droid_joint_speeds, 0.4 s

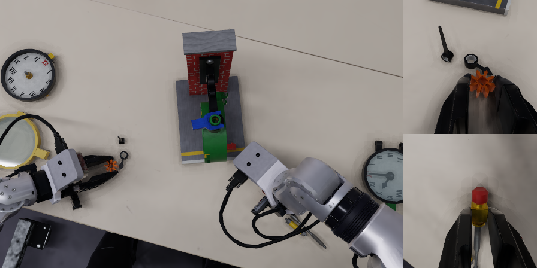R joints -75 -57 71 -12 90 76 -10, 228 -140 17, 2 6 -100, 83 -56 -2, 15. L joints 0 67 -30 -1 -40 -14 -32, 229 148 11, 47 -75 -47, -84 -54 1, 21. Camera 142 -30 848, 20 4 -98, 18 -98 0

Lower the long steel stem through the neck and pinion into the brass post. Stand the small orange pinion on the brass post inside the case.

[-0.11, -0.06, -0.07, -0.05, 0.24, 0.11, -0.12, 1.00, 0.03, 0.12, 0.05, -0.10, -0.10, 0.02, -0.03, 1.00]
